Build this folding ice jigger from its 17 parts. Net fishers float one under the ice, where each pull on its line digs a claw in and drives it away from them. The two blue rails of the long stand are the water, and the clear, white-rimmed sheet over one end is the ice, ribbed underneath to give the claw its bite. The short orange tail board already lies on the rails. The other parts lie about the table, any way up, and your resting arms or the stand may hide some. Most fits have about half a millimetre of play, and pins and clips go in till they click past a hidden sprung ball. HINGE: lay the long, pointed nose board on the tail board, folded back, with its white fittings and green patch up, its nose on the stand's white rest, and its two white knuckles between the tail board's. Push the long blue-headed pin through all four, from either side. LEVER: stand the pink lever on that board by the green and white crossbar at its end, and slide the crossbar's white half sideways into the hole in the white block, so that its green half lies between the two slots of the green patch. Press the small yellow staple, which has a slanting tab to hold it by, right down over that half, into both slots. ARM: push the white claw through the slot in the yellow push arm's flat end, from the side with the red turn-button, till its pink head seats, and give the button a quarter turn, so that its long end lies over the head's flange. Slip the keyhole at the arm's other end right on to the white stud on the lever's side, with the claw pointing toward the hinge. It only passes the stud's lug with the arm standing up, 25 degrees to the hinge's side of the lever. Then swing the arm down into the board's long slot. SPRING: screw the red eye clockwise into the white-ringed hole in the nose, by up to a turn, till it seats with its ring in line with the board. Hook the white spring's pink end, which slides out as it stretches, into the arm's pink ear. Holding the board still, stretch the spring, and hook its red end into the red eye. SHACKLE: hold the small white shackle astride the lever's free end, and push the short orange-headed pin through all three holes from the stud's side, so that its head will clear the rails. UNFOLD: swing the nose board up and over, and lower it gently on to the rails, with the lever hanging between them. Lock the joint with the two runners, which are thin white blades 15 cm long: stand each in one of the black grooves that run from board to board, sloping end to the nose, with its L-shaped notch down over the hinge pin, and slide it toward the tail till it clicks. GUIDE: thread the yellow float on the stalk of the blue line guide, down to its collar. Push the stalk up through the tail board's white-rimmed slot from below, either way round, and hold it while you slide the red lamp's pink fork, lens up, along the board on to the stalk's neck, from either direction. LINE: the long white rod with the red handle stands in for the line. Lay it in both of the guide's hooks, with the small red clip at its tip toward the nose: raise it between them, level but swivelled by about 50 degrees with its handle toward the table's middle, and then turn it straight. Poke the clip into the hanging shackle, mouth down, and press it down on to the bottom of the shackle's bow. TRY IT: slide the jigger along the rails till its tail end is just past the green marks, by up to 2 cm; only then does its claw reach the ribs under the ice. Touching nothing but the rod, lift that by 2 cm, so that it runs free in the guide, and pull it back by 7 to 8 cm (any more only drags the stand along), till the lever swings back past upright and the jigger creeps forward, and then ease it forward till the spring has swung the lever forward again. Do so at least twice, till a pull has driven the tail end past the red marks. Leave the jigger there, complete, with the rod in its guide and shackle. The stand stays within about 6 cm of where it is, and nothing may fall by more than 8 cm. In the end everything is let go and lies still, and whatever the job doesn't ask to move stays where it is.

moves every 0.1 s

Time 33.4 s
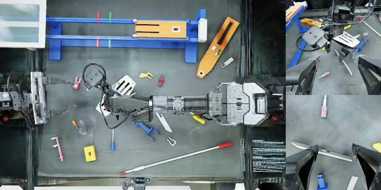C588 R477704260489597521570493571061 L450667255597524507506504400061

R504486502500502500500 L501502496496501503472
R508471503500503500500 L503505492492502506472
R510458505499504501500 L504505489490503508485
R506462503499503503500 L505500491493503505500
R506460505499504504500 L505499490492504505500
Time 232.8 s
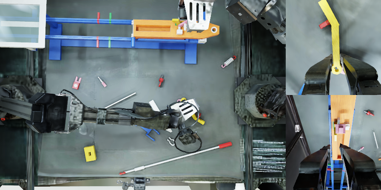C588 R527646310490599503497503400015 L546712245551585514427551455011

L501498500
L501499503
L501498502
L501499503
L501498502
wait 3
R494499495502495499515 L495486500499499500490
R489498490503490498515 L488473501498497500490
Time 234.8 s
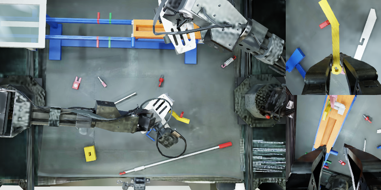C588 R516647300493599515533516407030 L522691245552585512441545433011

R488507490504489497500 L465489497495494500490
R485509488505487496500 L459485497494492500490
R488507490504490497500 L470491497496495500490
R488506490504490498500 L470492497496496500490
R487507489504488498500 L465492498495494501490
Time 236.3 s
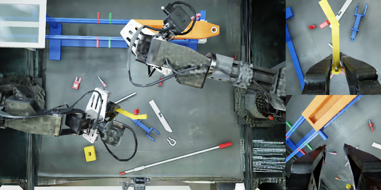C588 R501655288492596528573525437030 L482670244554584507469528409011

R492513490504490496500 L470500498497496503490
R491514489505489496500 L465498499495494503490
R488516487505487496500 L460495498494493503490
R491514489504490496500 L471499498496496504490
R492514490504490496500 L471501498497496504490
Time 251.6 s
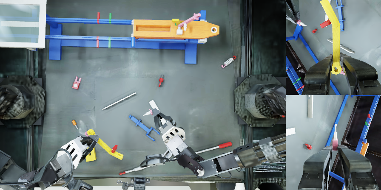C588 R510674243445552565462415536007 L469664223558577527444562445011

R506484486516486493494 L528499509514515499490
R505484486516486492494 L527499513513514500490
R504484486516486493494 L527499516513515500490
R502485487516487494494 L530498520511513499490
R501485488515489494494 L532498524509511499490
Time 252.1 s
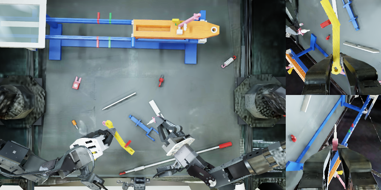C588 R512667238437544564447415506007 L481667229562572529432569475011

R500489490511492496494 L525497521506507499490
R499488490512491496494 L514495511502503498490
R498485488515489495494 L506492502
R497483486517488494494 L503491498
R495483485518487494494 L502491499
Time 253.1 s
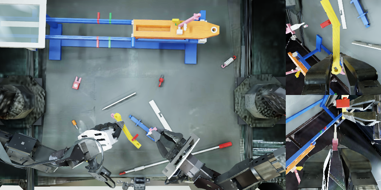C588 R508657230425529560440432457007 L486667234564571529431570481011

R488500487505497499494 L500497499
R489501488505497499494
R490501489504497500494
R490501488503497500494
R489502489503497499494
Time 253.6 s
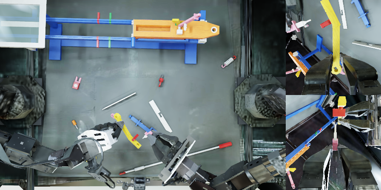C588 R505657227423527558441436452007 L486666234565571529432570481011

R491501489503497499494
R494500492
R496500494
R496500495
R497501495
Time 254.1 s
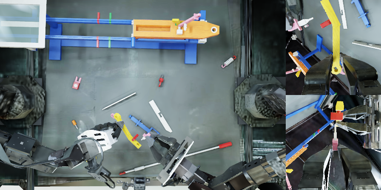C588 R504657226423526557441437450007 L486666234565571529432570481011

R496500495
R498500496
R499500496
R500500498
hold
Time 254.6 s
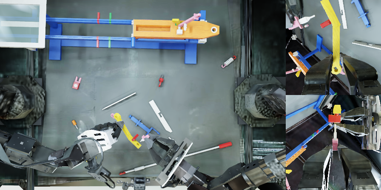C588 R503657225422526557442437449007 L486666234565571529432570481011

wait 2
R498502499498499500494
R498504497496498500494
R496506496494497499494
R496508497494496499494
R498505500495497499494
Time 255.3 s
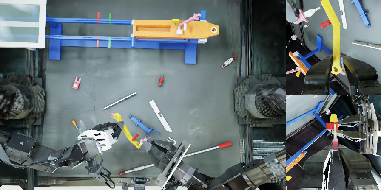C588 R502660222419529551444435449007 L486666234565571529432570481011

R500503502
R501501506
R502501508
R502500507
R502500508
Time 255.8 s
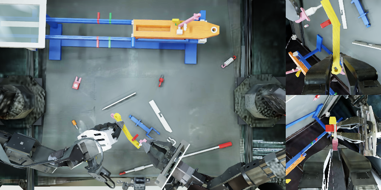C588 R501660222419530550444435449007 L486666234565571529432570481011

R502500506
R501500504
R501500502
hold
hold
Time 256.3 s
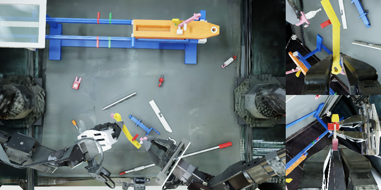C588 R502660223420531551443434450007 L486666234565571529432570481011

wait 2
R499501500
R498502500499501500494
R498502500
R498502500
R497501499
R498501498
R498501499
R498501499
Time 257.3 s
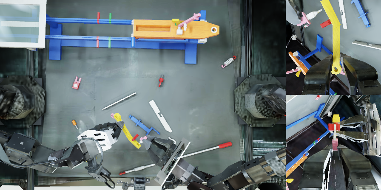C588 R502660223420531551443434451007 L486666234565571529432570481011

R498500499
hold
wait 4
R500500499
R499500499
R498502498
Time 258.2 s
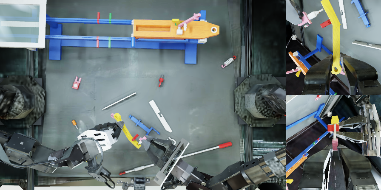C588 R501661223420531551443434451007 L486666234565571529432570481011

R498504497
R498505497
R498504497
R499503497
R499501497
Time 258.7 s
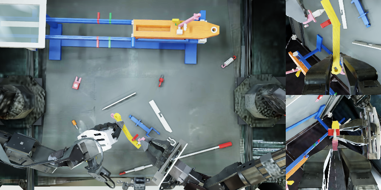C588 R500662222420531551443434452007 L486666234565571529432570481011

R500501498
hold
hold
hold
hold
hold
hold
R500501500
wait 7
R499502499
R498504498
R497505497
R497505496
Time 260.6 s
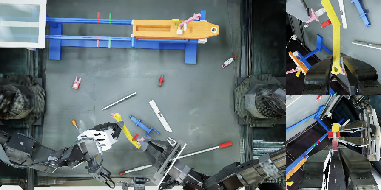C588 R500663222420531551443434451007 L486666234565571529432570481011

R497506495
R497505496
R496505495
R496506495
R496507495
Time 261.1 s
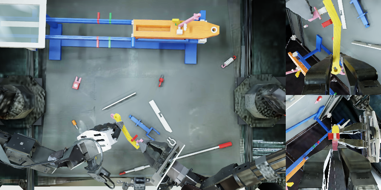C588 R499665221420530552443434451007 L485667233564571529431570481011

R496508495 L501499501
R496508494 L502498501
R496509494 L502498502
R497508496 L502497502
R498503498
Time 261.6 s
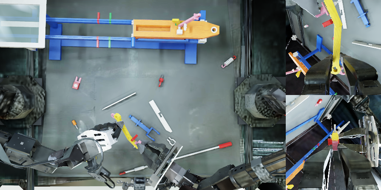C588 R498667219420530551443434451007 L486667234565571529431570481011

R499502498
hold
hold
R500500500
R501500500
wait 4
R507486507498504501494
R512472512496508502494
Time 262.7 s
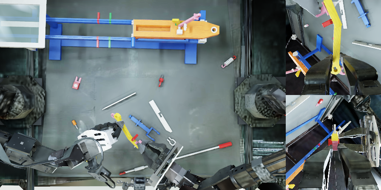C588 R499666220421532553442434453007 L486666234565570529432571480011

R511476511497507502494
R505484506498504502494 L499502498
R501490501 L499502498
R500490499 L499503498
R500490500 L499503498
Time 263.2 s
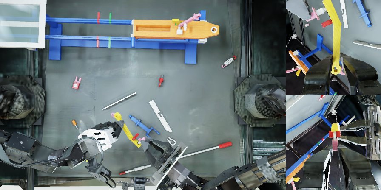C588 R501663222424533556440433457007 L486666234565570529432571480011

R500491499 L499503498
R499493499 L499502500
R499496498 L500502501
R500497499 L500502502
R500498499 L499502501
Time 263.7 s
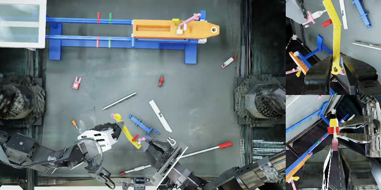C588 R501661222424532556440432458007 L486666233565570528432571480011

R499498499 L499502501
L500502502
L500502502
R500498499
hold
L499502500
L499501501
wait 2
R502497500502496500494
R503495499504493500494
R504497501504494499494 L499501502
R505506502503497498494
R504511504502500497494
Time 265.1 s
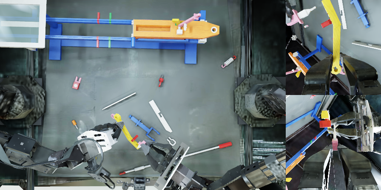C588 R501657221419528551445431452007 L486666233565571529432570481011

R503512505502501497494
R503511504501501497494 L501498501
R503511505501501497494
R502510504501501497494 L501498501
R502508503
R501506502
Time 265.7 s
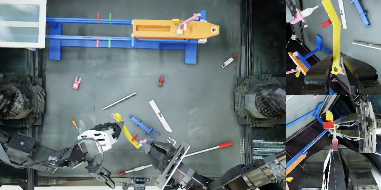C588 R502658222420530552444433452007 L486666234564571529432570481011

R500504502
R500503501 L500498499
R500502501
R500502500
hold
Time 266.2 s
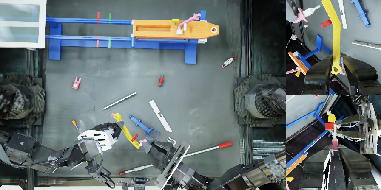C588 R502659222420530552443433452007 L486666234565571529432570481011

hold
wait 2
R499502502500499502494
R499503504500499503494
R499504505500499503494
R499502504
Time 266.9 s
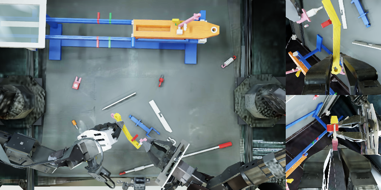C588 R502661222419528551445432451007 L486666234565571529432570481011

R499500503
hold
hold
hold
hold
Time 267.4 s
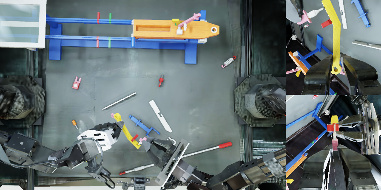C588 R501661223419528551446432451007 L486666234565571529432570481011

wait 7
R500501500
R499503498
R498504497
R497506496
R496505496
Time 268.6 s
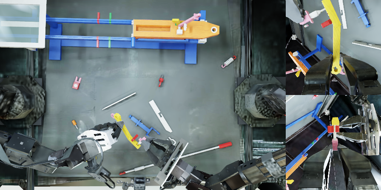C588 R501661223419527551446432450007 L486666234565571529432570480011

R497505496
R498503496
R499502497
R499502498
R499501497
R500501498
R499501498
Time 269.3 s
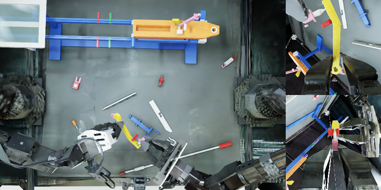C588 R500662222419527551446432451007 L486666234565571529432570481011

R500501498
hold
hold
hold
R500500500
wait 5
R499501500
R498503498
R497504497
R498505497
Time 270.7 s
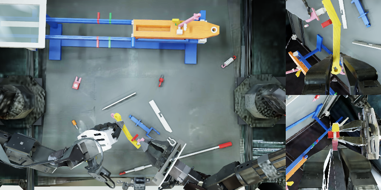C588 R500663222419527551446432450007 L486666234565571529432570481011

R497505496
R497506497
R497506496
R497507496
R496507495
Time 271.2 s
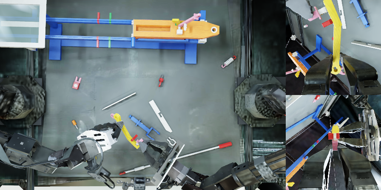C588 R499665221419527552446432451007 L485667233564571529431570481011

R496507495 L501498500
R496507495 L502498502
R497509495 L503497502
R500500500500500500494 L502497502
R500500500 L502497502
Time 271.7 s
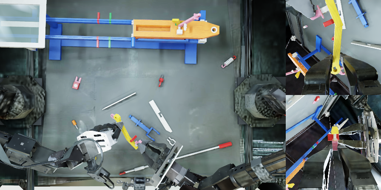C588 R498666219419527552446432450007 L485667233564571529431570482011

L502497502
hold
hold
hold
R500499499500500501520
R500499500500500500520
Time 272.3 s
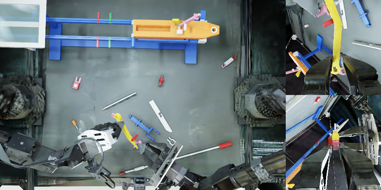C588 R498667219419527552446432450018 L486666234565570529432571481011

R500500500500500500514
L499502500
hold
L500502500
hold
L500502499
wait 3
R512494492496501502500
R523488484492503503500
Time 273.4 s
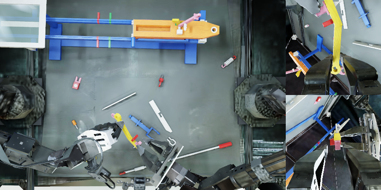C588 R499667219419527553445432452025 L486666234565570529432571480011

R520488485486504504500
R511491490482505504500
R503494498480506504500
R500493500479507505500
R498494501479507505485 L503497499506505501490
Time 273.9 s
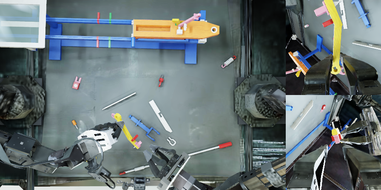C588 R504665214422537550446419476022 L486666234565570529432571482011

R498493501479508505485 L507495498512510501490
R498493502478508506492 L509492496516512501490
R498493502479508506500 L510490493517513500490
R498493501479508506500 L509491492517514501490
R497493501479508505500 L510490493517514501490
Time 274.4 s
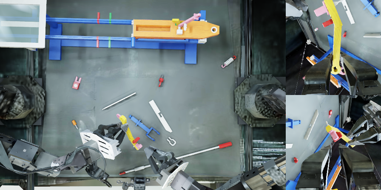C588 R504666215425547547451413508011 L490664233569565533429569513011

R498493501478508505500 L510490493517513500490
R498494501478508505500 L510490493517513500490
R498494501479508506500 L509491492518513501490
R498493501479508506500 L510490493518512500490
R497493501480508505500 L510491494516511500490
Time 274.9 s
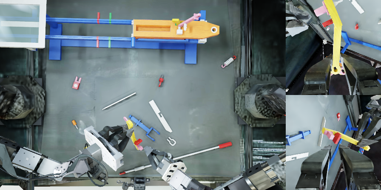C588 R503666215427556540459418539011 L494660230574557536432559544011

R497492501482507505500 L509491494514510500490
R498493501485506504500 L507493495512508500490
R498492500486505504500 L506493495511508500490
R498493500486506504500 L506492494512508500490
R498493500486506505500 L506492494512508500490
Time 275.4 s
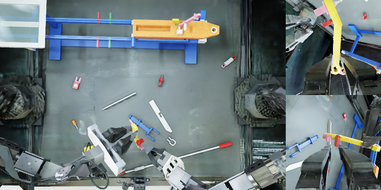C588 R503666215428560535467426559011 L497658229577552537438548563011

R498492501490504504500 L504494495508506500490
R498493501488505504500 L502496496503503499490
R498494501483507504500 L501497497
R498494502487505504500 L500498497
R499494501493502502500 L500499498
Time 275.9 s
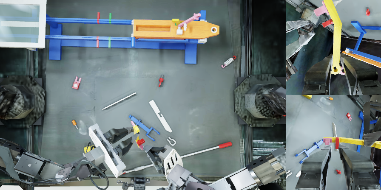C588 R502665214428563530475436573011 L498657229579550537440544567011

R500496500 L500499498
R500497501 L500499498
R500496501
R500496501
R500497501
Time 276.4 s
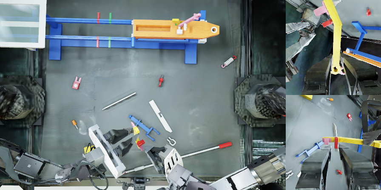C588 R502664214428563529475437574011 L498657228579550536441545567011

R500498502
hold
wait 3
R498502501
R497504502
R496507503
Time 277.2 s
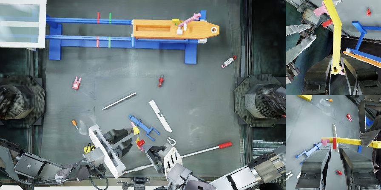C588 R502664215427563528476438575011 L498657228579549536441545567011

R496509503
R497508502
R499509501
R500508500
R500509500
R500509499
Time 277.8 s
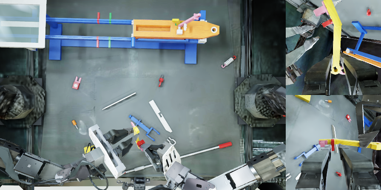C588 R501663216427562528476438575011 L498657228579549536441545567011

R500508500
R500507501
R500504500
R500503500
hold
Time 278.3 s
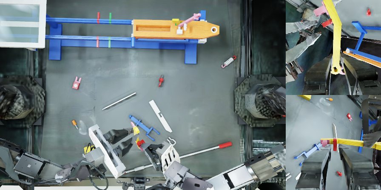C588 R501666216428563529475438574011 L498657228579549536441545567011

hold
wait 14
R498502501500501499500
R496503502499502499500
R495502503
R494500503499502499500
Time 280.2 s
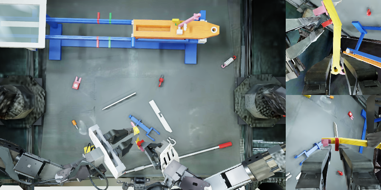C588 R500668216429564530475438575011 L498657228579549536441545567011

R493499502
R494498501
R495497500
R496496499
R496496499
R497496499
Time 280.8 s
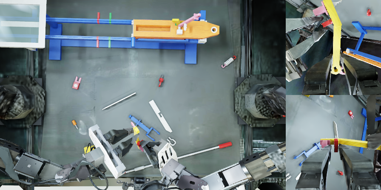C588 R500668217430565530476439575011 L498657228579550536441545567011

R496496498
R497497498
R498497500
R499498501
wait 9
R500500500500500500495
